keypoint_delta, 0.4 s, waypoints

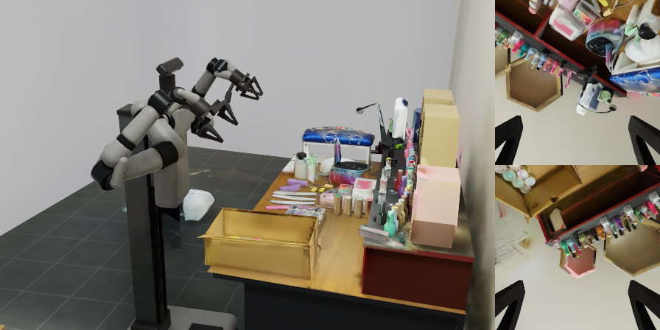R -64 486 1650, 77 62 -17, 49 -40 78, 89. L 44 481 2143, 78 61 -15, -14 41 90, 90. Base. Camera 890, 0 34 94, 100 0 0

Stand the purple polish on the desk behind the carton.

R500500500502498503498502497 L500500500501498496499502504 B519506505
